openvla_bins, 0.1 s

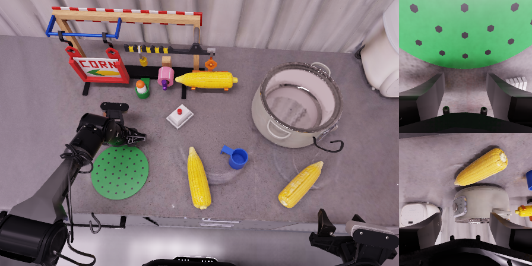R 318 195 581, 11 -49 86, -99 -15 4, 72. L -239 19 813, -2 14 99, -100 -6 -1, 52. Camera 772, 2 -40 -91

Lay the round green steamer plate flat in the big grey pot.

128 128 128 128 128 128 215 127 133 127 128 128 128 155
